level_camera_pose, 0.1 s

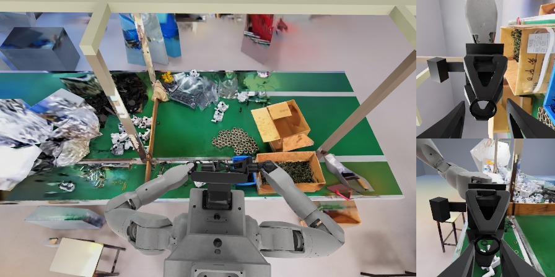R 156 1171 507, -100 0 -2, -2 1 100, 27. L 140 1174 505, 100 -1 0, 1 100 -1, 46. Camera 1422, 2 86 51, 100 -2 0
R539793377400500498498501600027 L535793376600499500501600499046

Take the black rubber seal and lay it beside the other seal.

R539793377400500498498501600020 L536793377600499500501600499046
